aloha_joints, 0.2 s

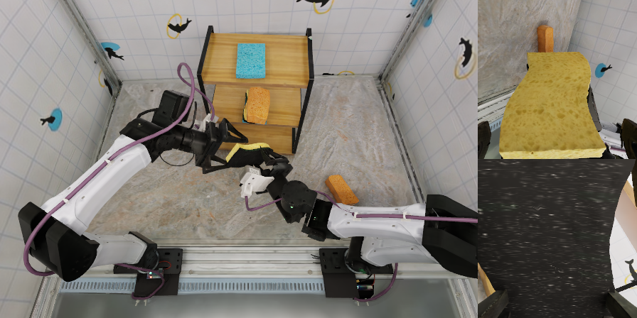R joints 68 72 25 44 40 -54, 238 -23 226, 89 46 -4, 28 -47 84, 56. L joints -29 77 69 -42 48 -62, 227 37 262, 2 -86 -51, 25 -49 83, 96. Camera -121 2 845, 49 4 -87, 0 -100 -4
[-0.514, 1.343, 1.199, -0.735, 0.841, -1.079, 1.00, 1.180, 1.258, 0.434, 0.767, 0.693, -0.949, 0.59]

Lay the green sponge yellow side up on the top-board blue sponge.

[-0.548, 1.321, 1.143, -0.643, 0.795, -1.138, 1.00, 1.180, 1.258, 0.434, 0.767, 0.693, -0.949, 0.17]
